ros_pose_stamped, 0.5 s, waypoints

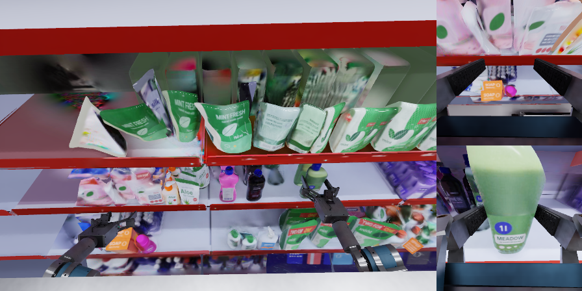R 576 -399 124, 98 -2 -21, -1 -100 3, 78. L 456 386 67, 76 0 -65, 0 -100 0, 92. Base. Camera 49 -1 848, 71 0 -71, -1 -100 -1
right_pose: {position: {x: 0.5756, y: -0.3986, z: 0.1237}, orientation: {x: 0.777, y: 0.005, z: 0.629, w: 0.014}}
right_gripper: {position: 0.0776}
left_pose: {position: {x: 0.4557, y: 0.3858, z: 0.0675}, orientation: {x: 0.909, y: 0.000, z: 0.417, w: 0.001}}
left_gripper: {position: 0.0925}
base: {forward: 0.0000, left: 0.0000, turn_left: 0.000}

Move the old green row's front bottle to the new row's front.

right_pose: {position: {x: 0.5752, y: -0.3987, z: 0.1164}, orientation: {x: 0.777, y: 0.002, z: 0.629, w: 0.012}}
right_gripper: {position: 0.0671}
left_pose: {position: {x: 0.4555, y: 0.3860, z: 0.0674}, orientation: {x: 0.909, y: 0.000, z: 0.418, w: 0.001}}
